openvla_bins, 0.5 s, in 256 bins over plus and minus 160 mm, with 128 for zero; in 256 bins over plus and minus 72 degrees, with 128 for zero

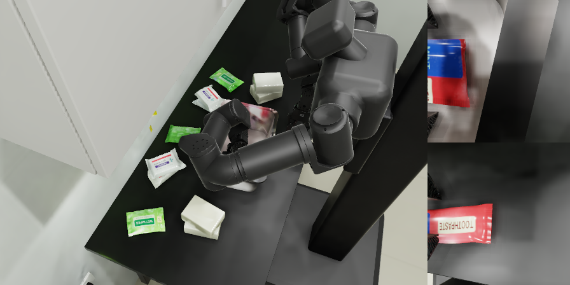R 336 -13 1449, -9 76 64, 94 28 -19, 37. L 84 116 1368, -1 60 80, -100 -1 0, 87. Camera 1167, 1 -60 -80

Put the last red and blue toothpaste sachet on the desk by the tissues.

128 128 128 128 128 128 119 127 125 124 128 128 128 119
